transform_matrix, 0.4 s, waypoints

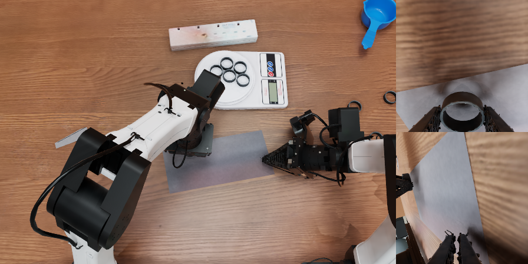R 262 -102 15, 14 84 -52, -9 -52 -85, 0. L 288 71 28, -1 0 -100, -11 -99 0, 30. Camera 21 46 901, 33 1 -94, -2 -100 -1
right matrix: 0.987 -0.087 0.135 0.262 -0.161 -0.517 0.840 -0.102 -0.003 -0.851 -0.525 0.015; gripper: 0.000
left matrix: 0.993 -0.114 -0.010 0.288 -0.114 -0.993 0.003 0.071 -0.011 -0.001 -1.000 0.028; gripper: 0.030

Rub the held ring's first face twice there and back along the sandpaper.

right matrix: 0.982 -0.127 0.137 0.254 -0.186 -0.583 0.791 -0.119 -0.021 -0.802 -0.596 -0.009
left matrix: 0.993 -0.115 -0.005 0.287 -0.115 -0.993 -0.001 0.071 -0.005 0.001 -1.000 0.024; gripper: 0.000
